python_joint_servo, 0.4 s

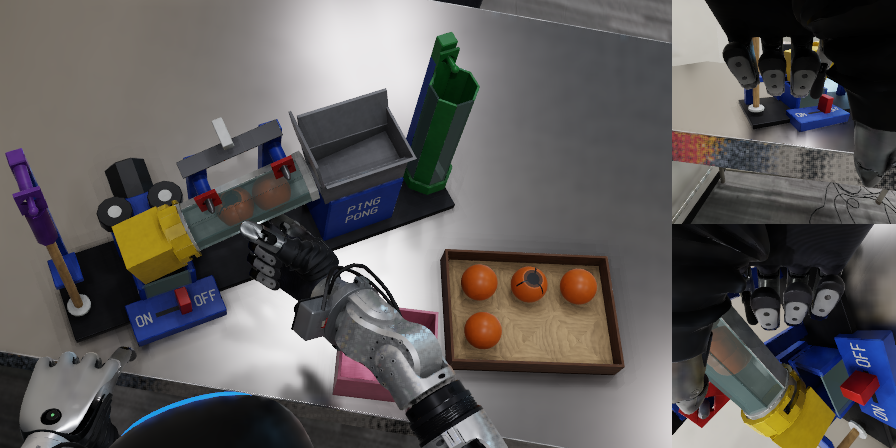R joints -26 -22 6 2 60 25 -11, 375 -99 94, 62 62 48, -67 11 73, 67, tips 2 -60 140, 1 -152 136, 15 -88 86, 26 -93 78, 38 -100 70. L joints -11 45 -22 -45 54 24 -34, 246 61 62, -3 -41 -91, 96 -27 9, 70, tips -4 61 132, -4 155 130, 11 95 81, 26 99 78, 41 103 69. Camera 2 12 865, 40 -24 -89, -34 -94 9
right.servo_j([-0.459, -0.382, 0.111, 0.036, 1.048, 0.434, -0.197])
right.gripper.move(0.067)
right.move_thumb(0.002, -0.060, 0.140)
right.move_index(0.001, -0.152, 0.136)
right.move_middle(0.015, -0.088, 0.086)
right.move_ring(0.026, -0.093, 0.078)
right.move_little(0.038, -0.100, 0.070)
left.servo_j([-0.185, 0.785, -0.377, -0.781, 0.935, 0.417, -0.588])
left.gripper.move(0.070)
left.move_thumb(-0.004, 0.061, 0.132)
left.move_index(-0.004, 0.155, 0.130)
left.move_middle(0.011, 0.095, 0.081)
left.move_ring(0.026, 0.099, 0.078)
left.move_little(0.041, 0.103, 0.069)

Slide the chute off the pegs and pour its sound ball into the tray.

right.servo_j([-0.518, -0.365, 0.124, 0.160, 0.987, 0.344, -0.091])
right.gripper.move(0.071)
right.move_thumb(0.002, -0.061, 0.140)
left.servo_j([-0.184, 0.786, -0.376, -0.779, 0.947, 0.426, -0.590])
left.gripper.move(0.069)
